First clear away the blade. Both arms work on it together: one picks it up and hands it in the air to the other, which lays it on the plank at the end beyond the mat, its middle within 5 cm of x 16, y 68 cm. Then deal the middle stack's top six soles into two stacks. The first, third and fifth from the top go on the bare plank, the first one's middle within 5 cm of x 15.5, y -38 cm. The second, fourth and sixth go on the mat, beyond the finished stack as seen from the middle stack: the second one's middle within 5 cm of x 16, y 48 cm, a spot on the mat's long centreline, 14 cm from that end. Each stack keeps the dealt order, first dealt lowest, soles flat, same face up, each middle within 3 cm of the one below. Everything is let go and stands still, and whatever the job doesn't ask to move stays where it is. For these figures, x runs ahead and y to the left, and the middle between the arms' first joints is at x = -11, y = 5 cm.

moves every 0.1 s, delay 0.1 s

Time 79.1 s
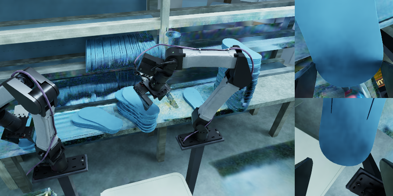C538 R504652437464587533568500574085 L368685411512591539599490493080

L494506516509501505490
L495505515508501505490
L496506514508501504490
L498507513507501504490
L498507512507501504490
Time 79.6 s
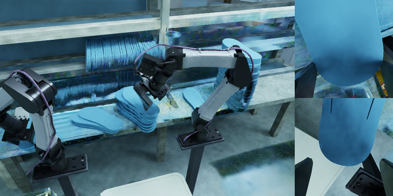C538 R504652437464587533568500574085 L367689412510591541599492492079

L498505512507501504490
L498502512507501503490
L499500512507501503490
L499500511506501503490
L499500511506501503490
L499500511506501503490
L500500511506501502490
L500500511506501502490
L500500511506501502490
L500500511506501502490
L500500511506501502490
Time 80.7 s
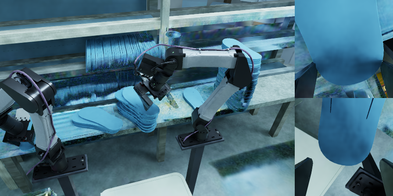C538 R504652437464587533568500574085 L367690412509591541599493492079

L500500511506501502490
L500500511506501502490
L500500511506501502490
R502505496498504498500 L500500510506501502514
R504510493496508496500 L500500510506501502509
R505513492494511495500 L500499507506501502508
R505514491494512494500 L498496502504501501500
